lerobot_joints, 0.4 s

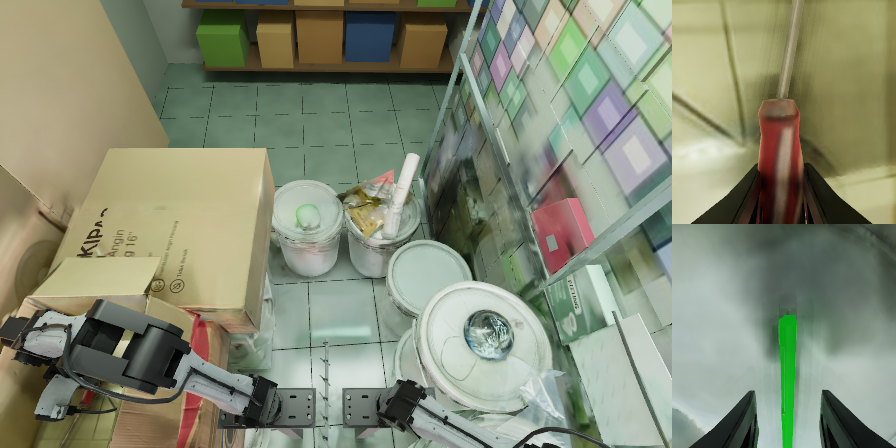R joints -127 140 92 -48 -1 3, -240 -461 42, 7 8 -99, -77 64 0, 38. L joints 76 114 80 -51 -16 -99, 44 519 172, -25 15 -96, 8 99 13, 24. Camera -94 1 1041, 54 -2 -84, -1 -100 2
{"right_j1.pos": -126.7, "right_j2.pos": 139.9, "right_j3.pos": 91.7, "right_j4.pos": -47.9, "right_j5.pos": -0.6, "right_j6.pos": 3.4, "right_grip.pos": 38, "left_j1.pos": 76.4, "left_j2.pos": 114.0, "left_j3.pos": 79.6, "left_j4.pos": -50.6, "left_j5.pos": -16.2, "left_j6.pos": -99.3, "left_grip.pos": 24}

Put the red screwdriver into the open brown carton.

{"right_j1.pos": -126.7, "right_j2.pos": 139.9, "right_j3.pos": 91.7, "right_j4.pos": -47.9, "right_j5.pos": -0.6, "right_j6.pos": 3.4, "right_grip.pos": 38, "left_j1.pos": 76.5, "left_j2.pos": 114.4, "left_j3.pos": 78.7, "left_j4.pos": -47.4, "left_j5.pos": -17.7, "left_j6.pos": -98.8, "left_grip.pos": 14}
